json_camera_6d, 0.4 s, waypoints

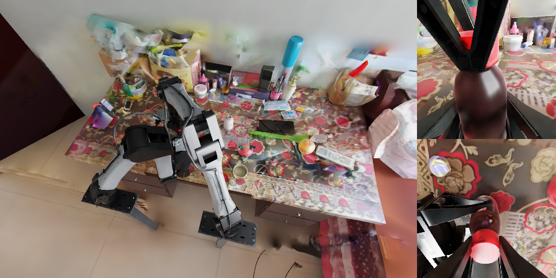R -124 -43 861, 1 53 85, 10 -84 53, 28. L -123 -11 913, -10 -81 58, 99 -7 7, 42. Camera 809, 0 -53 -85
{"right": {"position": [-0.124, -0.043, 0.861], "rotation": [-0.995, -0.083, 0.062, 0.103, -0.845, 0.525], "gripper": 0.028}, "left": {"position": [-0.123, -0.011, 0.913], "rotation": [0.011, -0.583, -0.812, 0.995, -0.075, 0.067], "gripper": 0.042}}

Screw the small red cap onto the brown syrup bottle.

{"right": {"position": [-0.123, -0.037, 0.868], "rotation": [-0.806, -0.493, 0.327, 0.591, -0.678, 0.436], "gripper": 0.021}, "left": {"position": [-0.122, -0.007, 0.914], "rotation": [0.024, -0.588, -0.808, 0.996, -0.055, 0.069], "gripper": 0.000}}
